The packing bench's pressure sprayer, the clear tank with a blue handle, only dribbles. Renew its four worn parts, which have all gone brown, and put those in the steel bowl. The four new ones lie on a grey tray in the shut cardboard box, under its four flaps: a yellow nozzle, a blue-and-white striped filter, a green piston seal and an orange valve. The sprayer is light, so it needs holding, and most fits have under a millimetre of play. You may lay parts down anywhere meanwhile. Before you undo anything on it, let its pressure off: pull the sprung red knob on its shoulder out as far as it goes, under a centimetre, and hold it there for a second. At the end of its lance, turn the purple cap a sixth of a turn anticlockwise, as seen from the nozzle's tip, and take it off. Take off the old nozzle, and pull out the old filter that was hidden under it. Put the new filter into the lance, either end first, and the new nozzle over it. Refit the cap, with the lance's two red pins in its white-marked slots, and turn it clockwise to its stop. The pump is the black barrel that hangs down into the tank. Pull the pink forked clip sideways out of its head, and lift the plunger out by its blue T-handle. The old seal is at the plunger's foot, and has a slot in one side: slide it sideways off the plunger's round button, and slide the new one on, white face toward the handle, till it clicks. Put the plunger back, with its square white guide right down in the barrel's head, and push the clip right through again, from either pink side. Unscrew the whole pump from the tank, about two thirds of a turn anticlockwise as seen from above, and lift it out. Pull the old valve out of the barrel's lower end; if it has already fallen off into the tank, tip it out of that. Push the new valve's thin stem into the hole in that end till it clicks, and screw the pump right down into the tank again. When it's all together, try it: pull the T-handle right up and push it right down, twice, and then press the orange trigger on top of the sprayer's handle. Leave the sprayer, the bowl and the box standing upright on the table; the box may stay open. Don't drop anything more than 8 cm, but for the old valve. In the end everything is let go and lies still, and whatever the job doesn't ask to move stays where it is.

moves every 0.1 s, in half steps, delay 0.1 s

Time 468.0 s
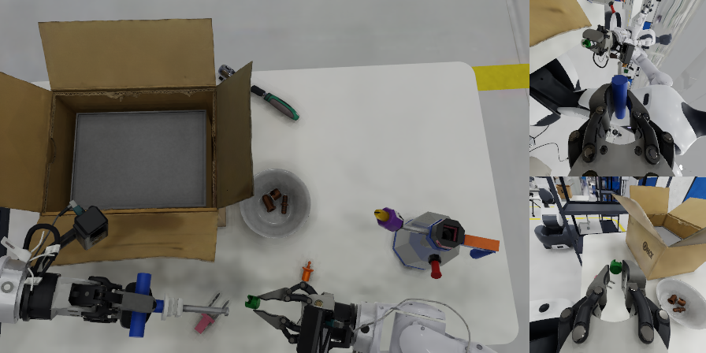C576 R497694246402495518518492598017e617663193 L466665245596527492528406517019e382631177

R487426483524484556490e447540506
R489432489524486558490
R490454495519490549490
R488466497515492539490
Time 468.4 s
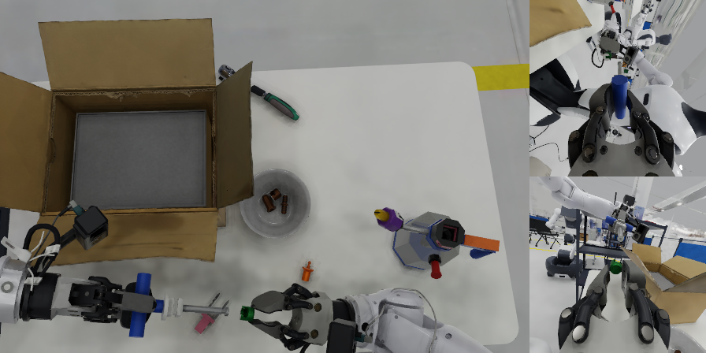C576 R495680243411455504514481597017e607669196 L466665245596527492528406517019e382631177

R492486499509494521490
R494496502502498506490
hold
hold
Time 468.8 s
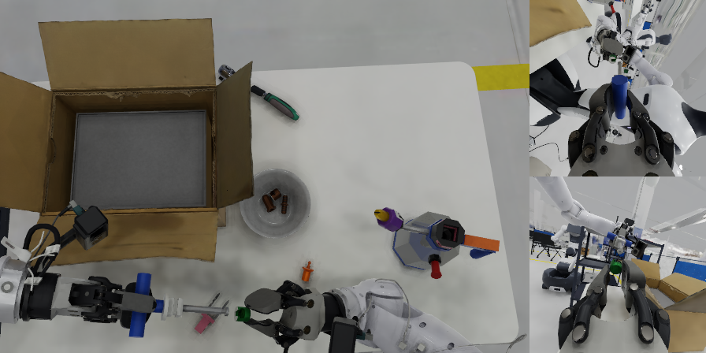C576 R494678242415447500514478597017e601672198 L466665245596527492528406517019e382631177

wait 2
R488496499500498498490
R478492501
R470488502502498498490
R470488500500496498490
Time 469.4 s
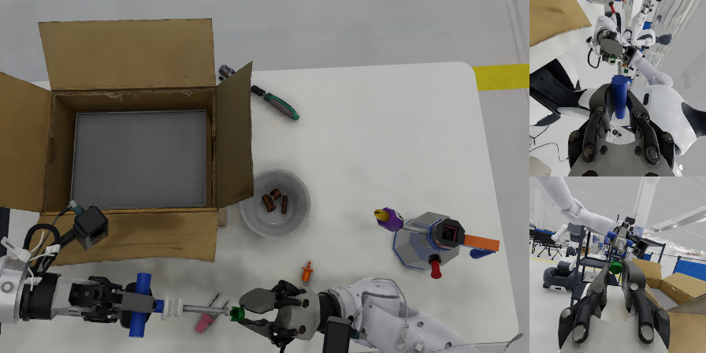C576 R491677243414449499512478597017e600672199 L466665245596527492528406517019e382631177

R482490499
R494494500
hold
hold
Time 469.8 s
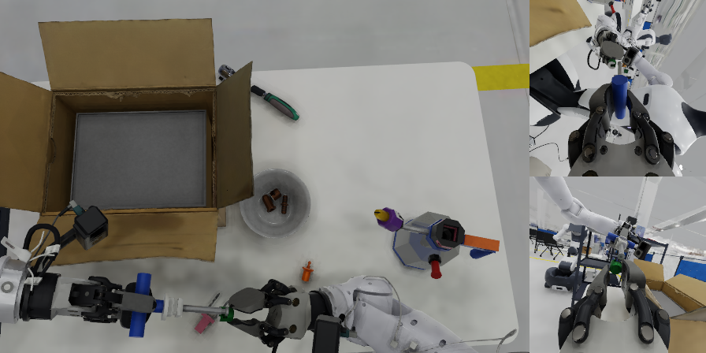C576 R489676243414449498511478597017e599672200 L466665245596527492528406517019e382631177

R502492502
R504486504502498502490
R506482504
R508482507
R508478505
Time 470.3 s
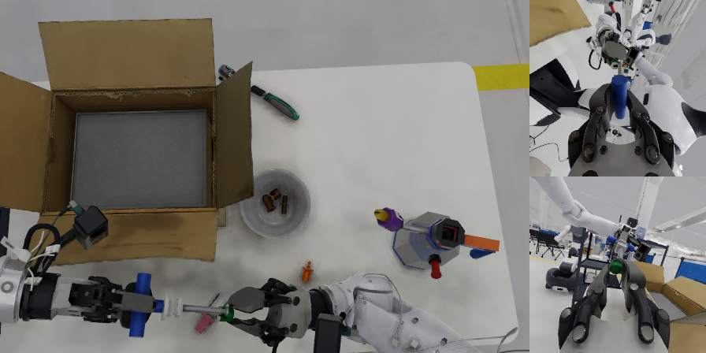C576 R489673243414449497510478597017e600671200 L466664245596527492528406517019e382631177

R508476505
R506486504
R504494502
R502496502
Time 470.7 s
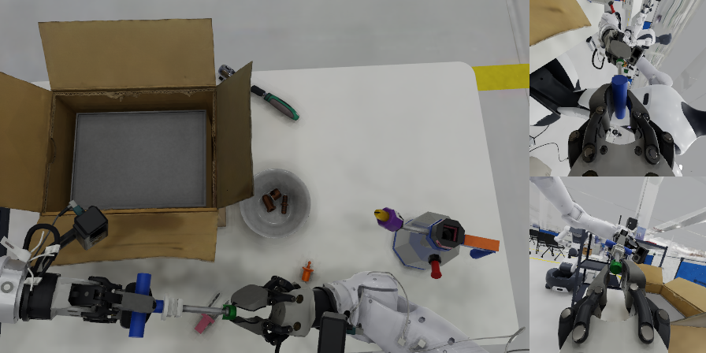C576 R490671243414449497510478597017e601671200 L466664245596527492528406517019e382631177

R502496502
R502496502
R502496502
R502496500
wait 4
R500500500500502500520
R500500500500502500520
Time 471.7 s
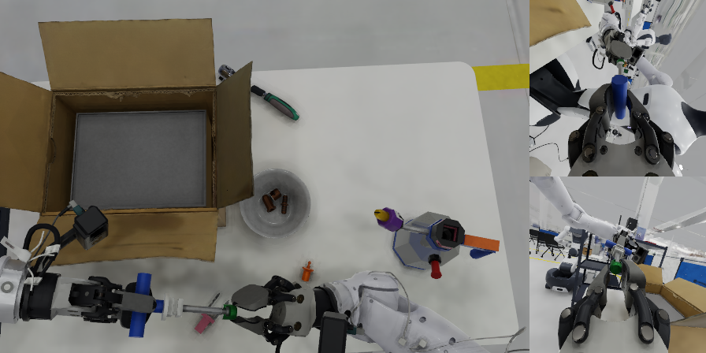C576 R490670243414448497510477597019e601671200 L466664245596527492528406517019e382631177

R500500500500500500516
R500506500
R498506500
R498504500
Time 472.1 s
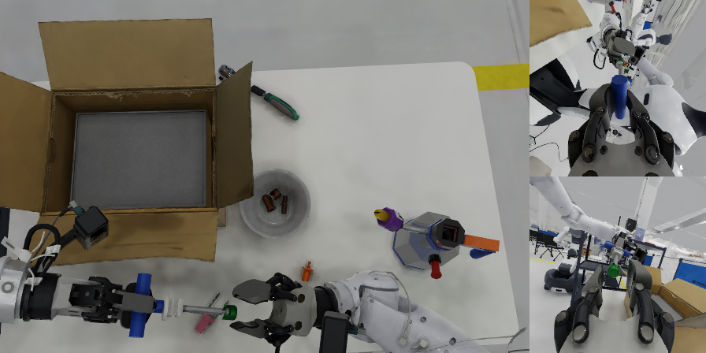C576 R490670244415448497511477597035e602671200 L466665245596528492529406517019e382631177

hold
R530518500498502500500
R560536500496504498500
R594552500485516487500
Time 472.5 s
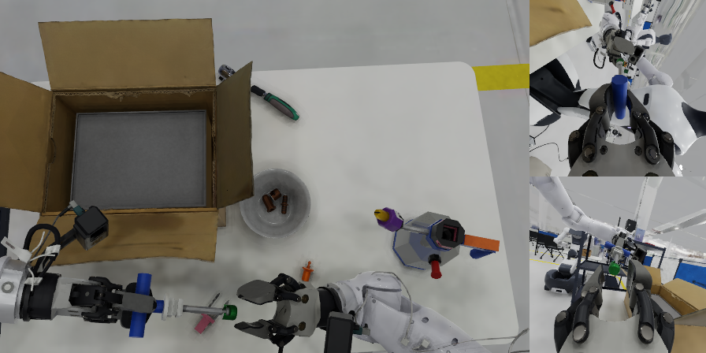C576 R496673243415448498511479597035e606669197 L466665245596527492528406517019e382631177

R614550498475528482500
R629550489475528480505
R633554483477524478505
R635554485481522479506
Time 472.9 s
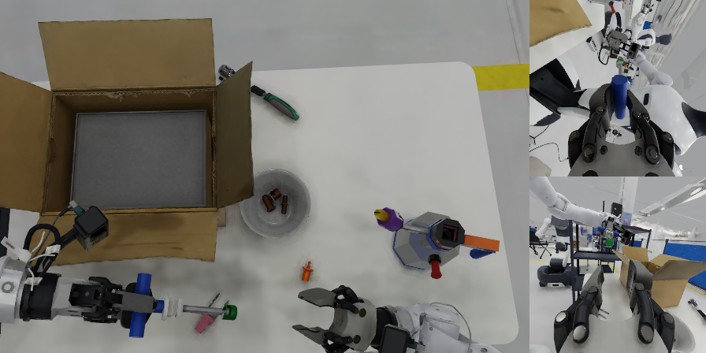C576 R519682243411460522528491596039e621659186 L466665245596527492528406517019e382631177

R635554485483520479500
R635554491485518479500
R637554495487518479500e540440469
R636558501489518479505e528452474
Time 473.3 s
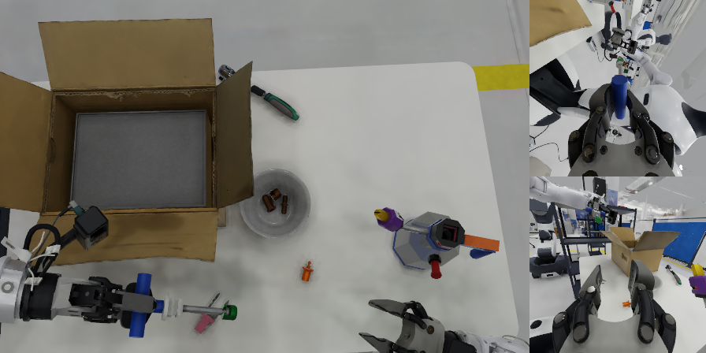C576 R546692242411475537539496592042e633646180 L466665245596527492528406517019e382631177

R636558505489520481505
R633558515489520479506
R633556523489520479500
R630554537491520479500
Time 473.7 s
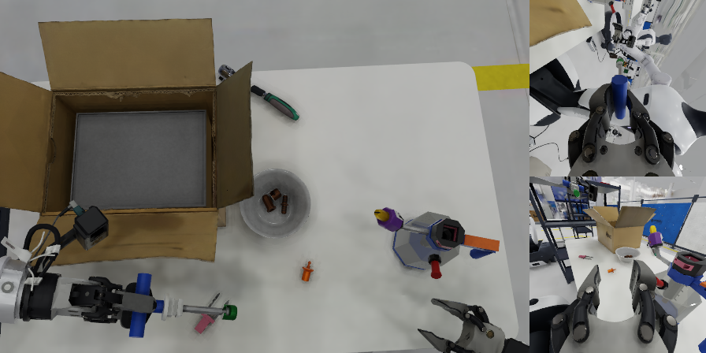C576 R572703244414490551551497586049e636640177 L466665245596527492528406517019e382631177

R625556547491522479500
R618552566491526481500
R609548580489528481500
R585536574493524485500
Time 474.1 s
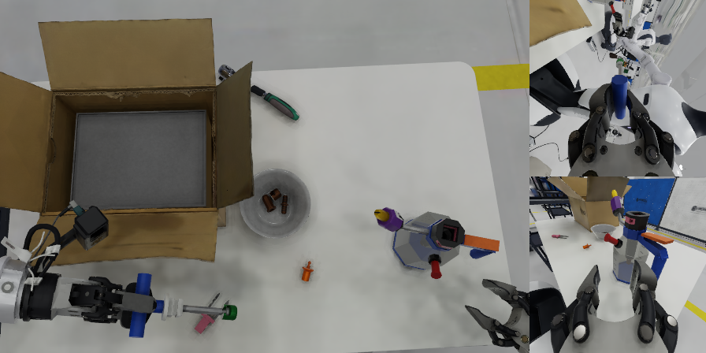C576 R596715256424506565564495576050e636641178 L466665245596527492528406517019e382631177

R566526565495520488500e486526503
R531514538496510494500e490520497
R511502515
hold
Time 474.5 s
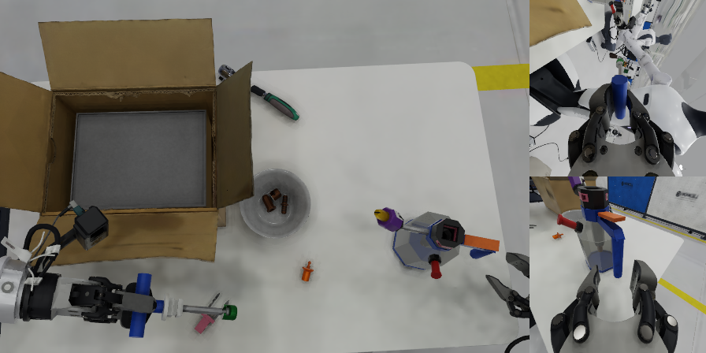C576 R604718264430512570570493571050e635644179 L466665245596527492528406517019e382631177

hold
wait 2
R483502521500502500492
R465504542502502500492
R452500553504502502491
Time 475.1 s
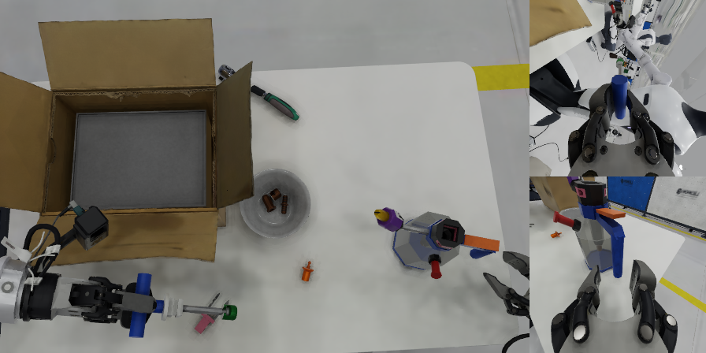C576 R600719269431512571571493570042e633646180 L466665245596527492528406517019e382631177

R454502555502502502495
R472498534502500502460
R489494513502500502461
R500500502500500500474
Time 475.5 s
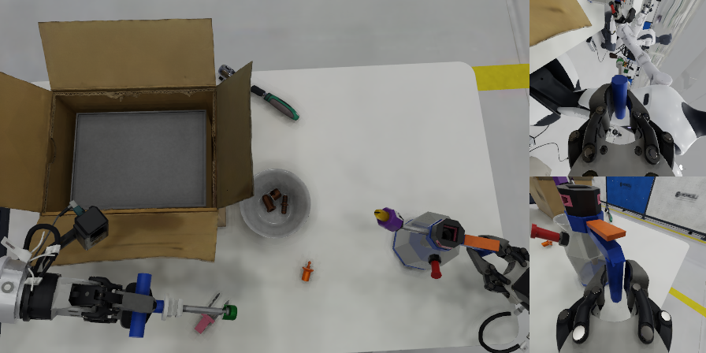C576 R595719275431511571571493570017e631649181 L466665245596527492528406517019e382631177

R500502500500500500484
R500500500500500500484
R500500500500500498484
hold
hold
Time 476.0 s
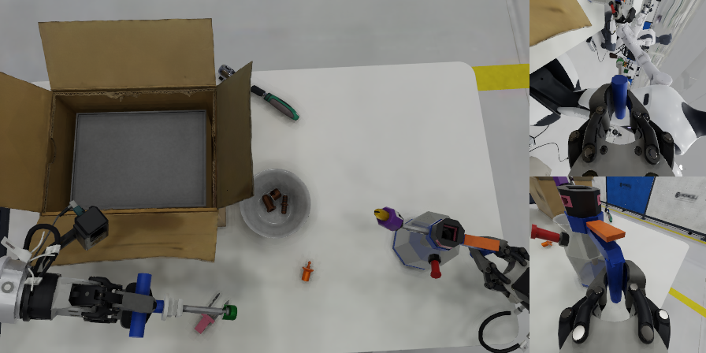C576 R595719275431511571571493570017e632648181 L466665245596527492528406517019e382631177

R492482497497500490490
R484464495495498480490
R473452488494494470490 L529502512503500508490
R463448487492494463490 L557506524505502516490
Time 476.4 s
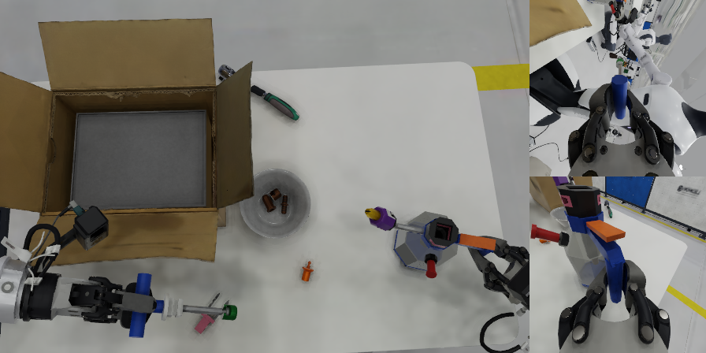C576 R593715274433523571570486570017e637638180 L467666246595530493531407517019e383633180

R455448487492492463490 L586504532506506522490
R453452485494490466490 L596508537508508527490
R453458487494492464490 L602508539512510527490
R451462487495492462490 L600512539512510527490
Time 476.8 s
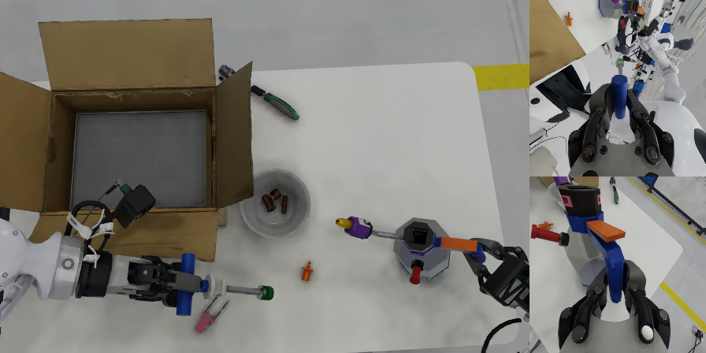C576 R586708271441545567561471574017e642618183 L485668254587548491549413510019e390640193

R447466488494492464490 L600514539510510527490
R449474489496492466490 L597516541510510527490
R462482495499494480490 L597518541512512527490
R476490500501496492490 L595518541512512527490
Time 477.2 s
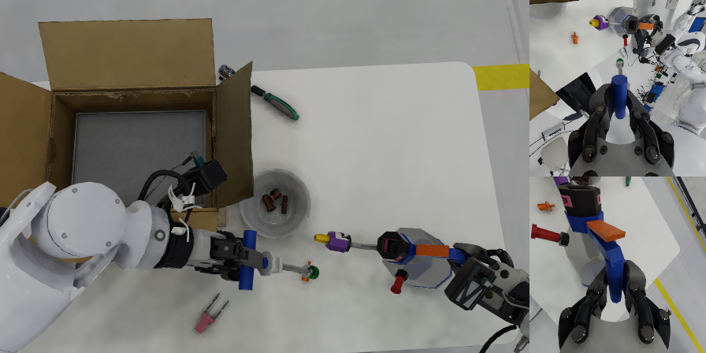C576 R578705268451561562550462578017e643609186 L504671262575565490565424500019e404642212

R490500505 L596518539508510525490
R490504505 L595518541508510523490
R494500506 L584516536505508518490
R496496504 L572512531503504514490
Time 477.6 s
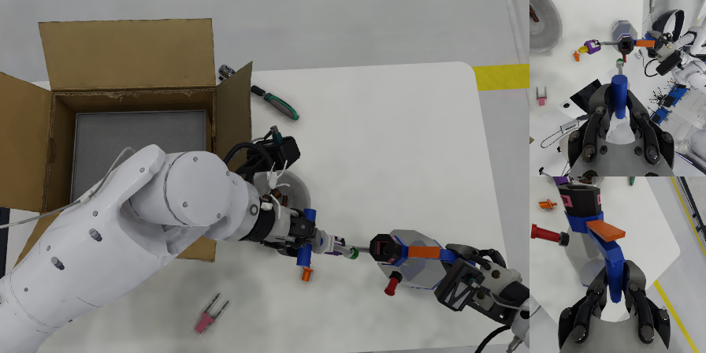C576 R577706269451562562549461578017e643610186 L524674270564576488575435491019e421639227

R498496502 L537508521501500508490
R498496502 L510502507
R498496502 L496502504
R498496502
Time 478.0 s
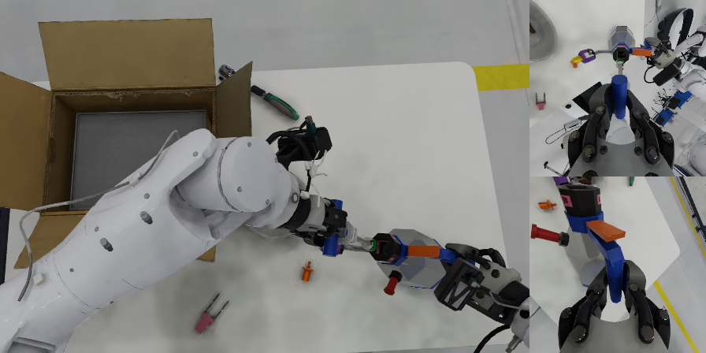C576 R577706269451562562549461578017e643611186 L528675272562578489577438490019e429637232

R498496502
R498498502
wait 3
L512512501500502498490
L524524502500504496490
L530532498
L526534496
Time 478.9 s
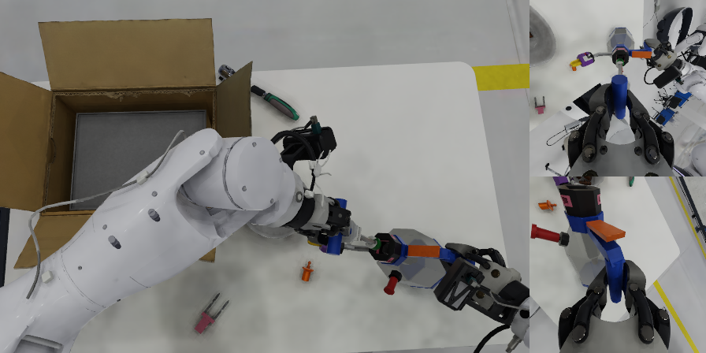C576 R577706269451561562549461578017e643611186 L531679272562577488576437489019e431638232

L526534496
L526534494
L531538492
L535544492
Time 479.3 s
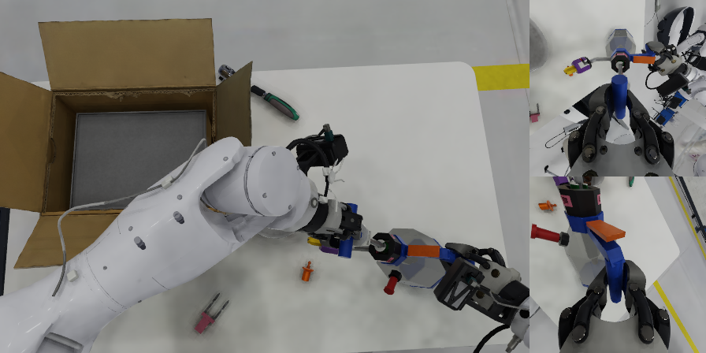C576 R577706269451561562549461578017e643611186 L537685272562577488576436489019e436641232

L537548492
L537548492
L522528494
L508510497
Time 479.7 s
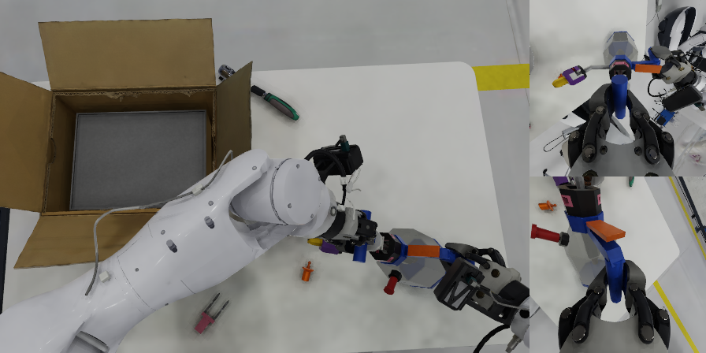C576 R577706269451561562549461578017e643611186 L543693270562577488576437489019e441644232

hold
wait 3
L506508496
L512514495502498500490
L517520493
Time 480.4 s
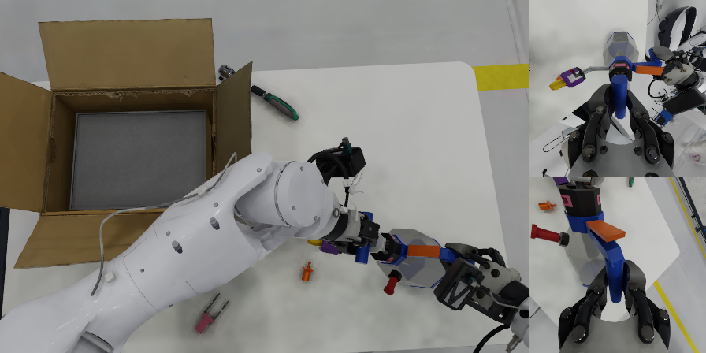C576 R577706269451561562549461578017e643611186 L544694271563577489576436489019e442645231

L517520493
L516522495
L516522495
L510514497
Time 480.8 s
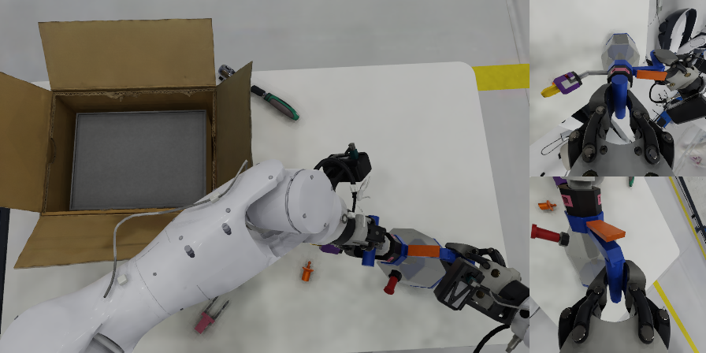C576 R577706269451561562549461578017e643611186 L547698270562577489577437489019e444646231

L504506498
L502504498
L502502498
L502502498
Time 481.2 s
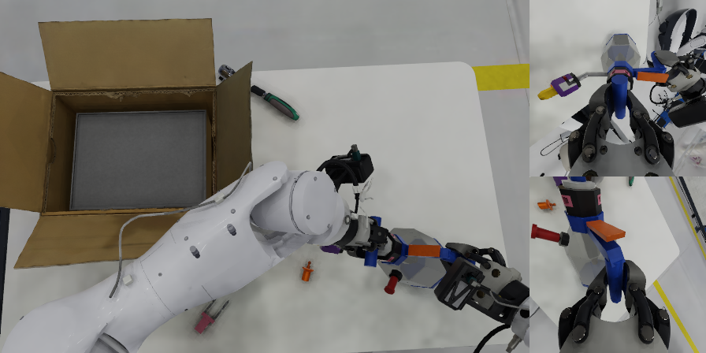C576 R577706269451562562549461578017e643611186 L548699270562577489577437489019e445647231

L500502498
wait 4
L500500500
L498498500
L498498500500500500518
L500498500500500500518
L500498502500500500515
R506502502 L500496504
R506502502 L498496504
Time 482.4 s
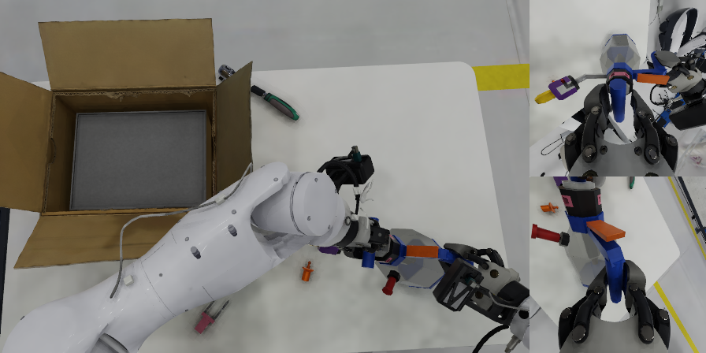C576 R577706269451561562549461578017e643611186 L548699269562577489577437489035e445647231

R504502502 L498498504
hold
L477474484
L456450465
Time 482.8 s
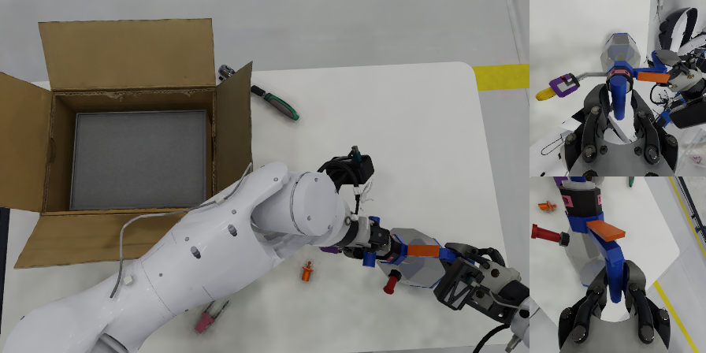C576 R577706269451561562549461578017e643611186 L546698268562578489577437489035e442647230

L444446446518504505500
L444450432531508512500
L438486414533514514500
L432518405531518512500
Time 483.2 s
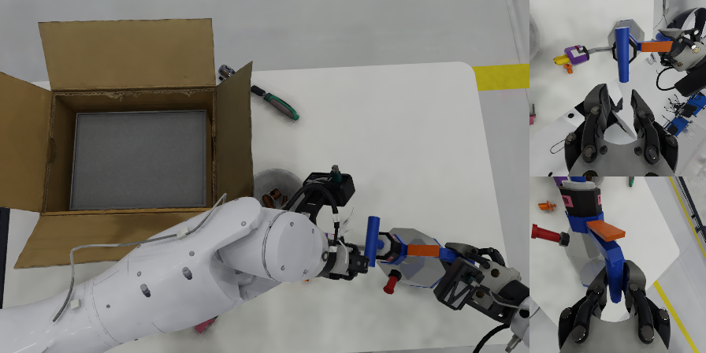C576 R577706269451561562549461578017e643611186 L534689257557582501580445476035e426646226

L422554405523518512500
L422568407517518511500
L417580420511518511500
L415584426509516513500
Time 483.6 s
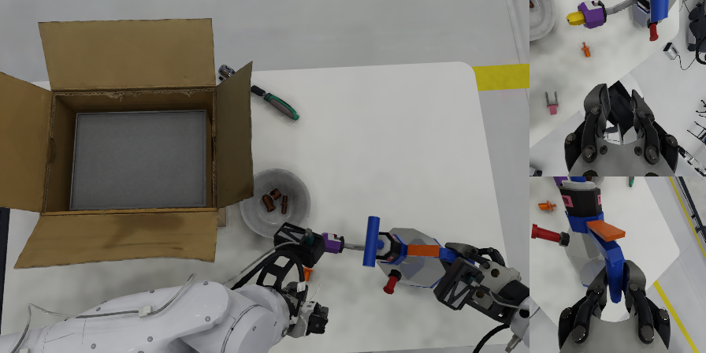C576 R577706269451561562549461578017e643611186 L518702241550586507580456459035e411646217

L408586442507514517500
L405586445507516517500e446498442
L396582463508512523500e453494447
L390578466506512526500
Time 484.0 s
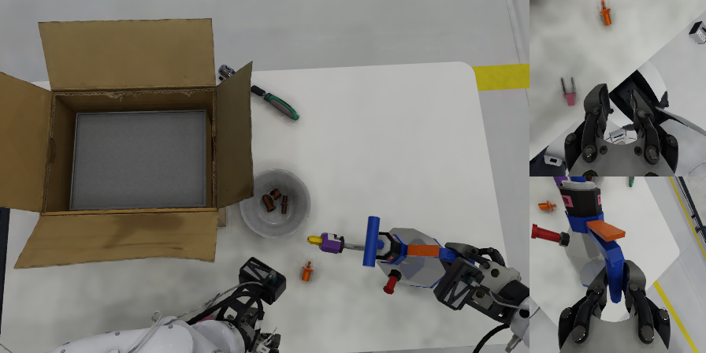C576 R577706269451561562549461578017e643611186 L497719232539592509581471449035e400644207

L387564486510512531500
L378558500512510537500
L401542507510508533500
L421532507506506526500
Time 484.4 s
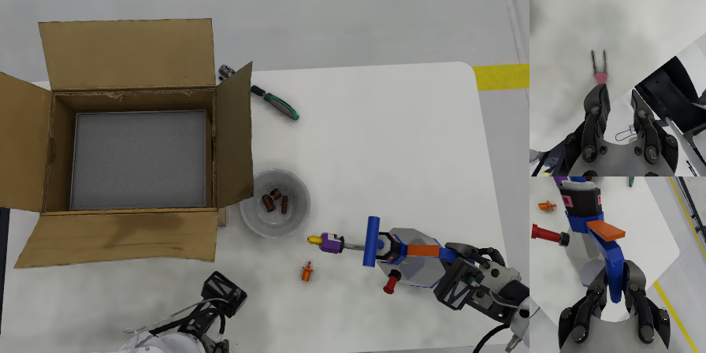C576 R577706269451561562549461578017e643611186 L474731232516598515580495441035e394640202

L458516505505502514500e495500490
L484506501e497506490
hold
hold
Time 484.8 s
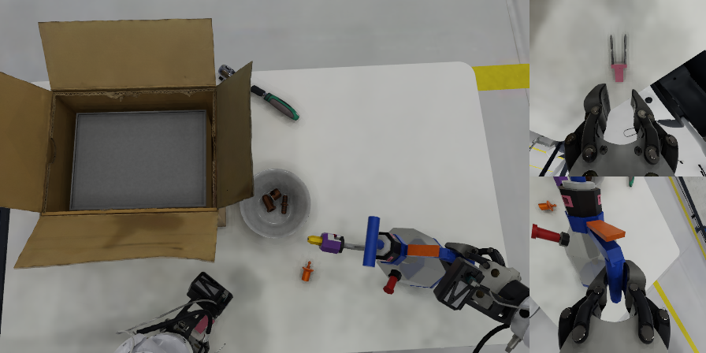C576 R577706269451561562549461578017e643611186 L470732233512598516580500440035e394641202

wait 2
L502520502498500500496
L504542506
L505554508500500500494
L503554508500500500495
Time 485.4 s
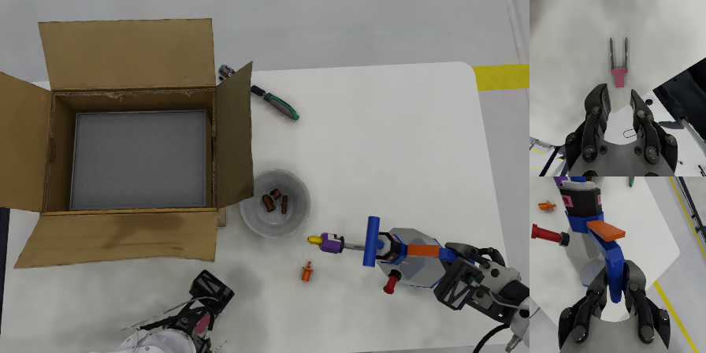C576 R577706269451561562549461578017e643611186 L471738234512598516580499441031e395642202

L502534504498500500469
L498512500498500500471
L500502500500500500484
L502500500500500500487
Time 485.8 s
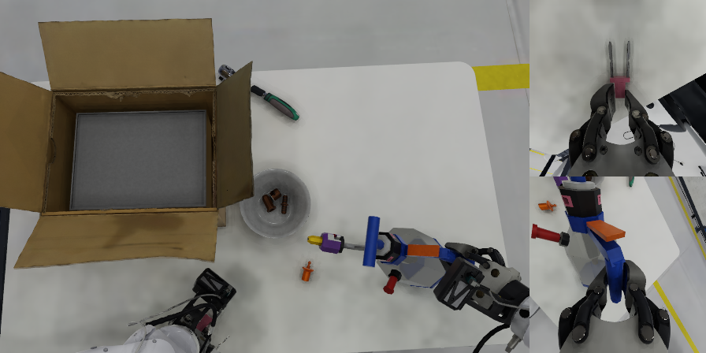C576 R577706269451561562549461578017e643611186 L471742234512598515580499440015e397644203

L502500500500500500487
L500500498500500500487
L500500500
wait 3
L504472500
L510444501
L554436506498496498490
L592444510496492496490
